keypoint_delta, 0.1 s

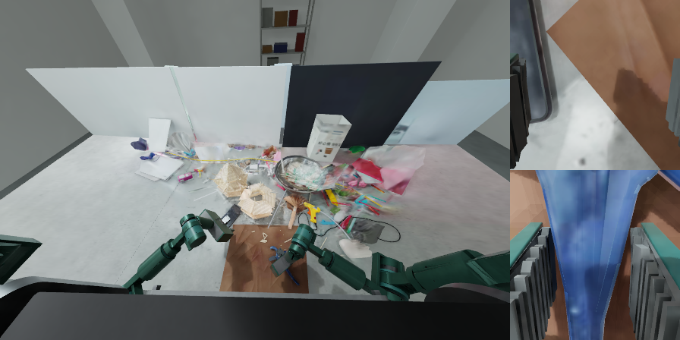R 103 821 130, -4 100 5, 83 0 55, 25. L -170 743 278, 27 93 26, 70 0 -72, 47. Base. Camera 844, -3 74 67, 100 4 0

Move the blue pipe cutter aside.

R501502499520500512478500484 L500500500497500503504500497 B500500500
